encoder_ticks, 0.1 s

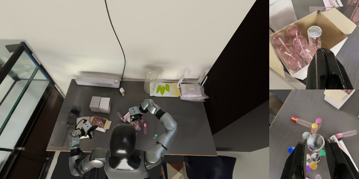R joints -106 -55 84 12 53 4 75, 265 -10 191, -30 58 -76, 89 46 0, 22. L joints 9 47 32 -9 -21 18 -70, 225 247 90, 58 -62 -52, -74 -67 -2, 0. Camera -114 -42 1103, 56 3 -83, 7 -100 1
846,1428,3006,2184,2652,2096,2900,22,2149,2579,2413,1944,1812,2250,1247,0

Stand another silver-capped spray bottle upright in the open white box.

845,1432,3003,2189,2657,2098,2894,11,2154,2581,2410,1946,1814,2262,1248,0
